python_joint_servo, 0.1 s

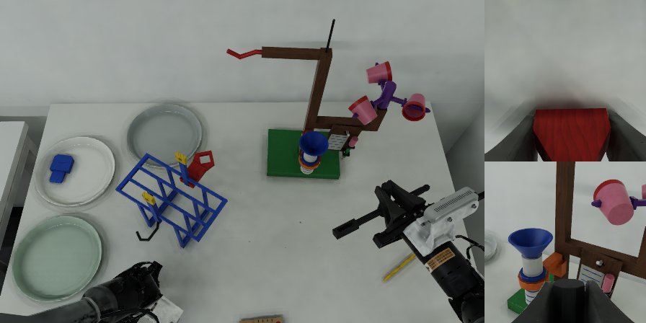R joints -22 72 -19 -59 -60 34, 318 -249 226, 89 44 -10, 44 -90 3, 16. L joints -41 87 -30 21 41 63, 183 220 15, 14 24 -96, -86 51 0, 37. Camera -12 5 912, 50 0 -87, 0 -100 0
right.servo_j([-0.388, 1.253, -0.334, -1.038, -1.056, 0.596])
right.gripper.move(0.016)
left.servo_j([-0.708, 1.527, -0.522, 0.359, 0.714, 1.100])
left.gripper.move(0.037)

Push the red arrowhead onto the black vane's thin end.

right.servo_j([-0.374, 1.244, -0.329, -1.030, -1.040, 0.591])
right.gripper.move(0.001)
left.servo_j([-0.709, 1.516, -0.525, 0.356, 0.724, 1.107])
left.gripper.move(0.027)
